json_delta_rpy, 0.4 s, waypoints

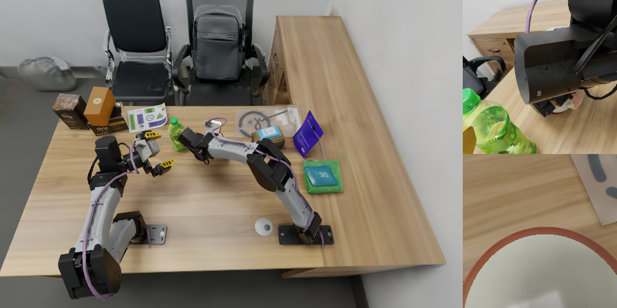R 381 40 62, 73 -21 -65, -25 -97 2, 85. L 243 203 215, 58 -78 -24, -81 -51 -28, 94. Camera -195 -10 945, 50 -2 -87, 0 -100 2

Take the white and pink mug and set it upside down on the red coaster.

{"right": {"position": {"x": -0.2, "y": 2.7, "z": 12.0}, "rotation": {"roll": 1.3, "pitch": -1.5, "yaw": 0.0}, "grip": 1.00}, "left": {"position": {"x": 0.0, "y": 0.0, "z": 0.1}, "grip": 1.00}}
